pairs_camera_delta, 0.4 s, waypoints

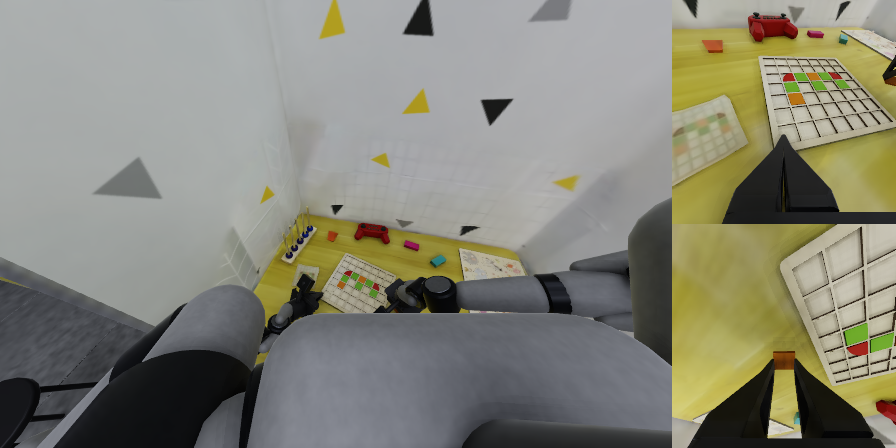R 204 268 602, 10 66 75, -56 -59 59, 23. L -53 249 654, 64 -9 76, 73 38 -57, 0. Base. Camera 664, 0 -69 -72

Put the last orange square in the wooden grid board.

R: position x=-28 y=-24 z=+22 rotation rx=+0.6 ry=-5.8 rz=-13.9 grip=-5 | base forward=+0 left=+0 turn_left=+0.0
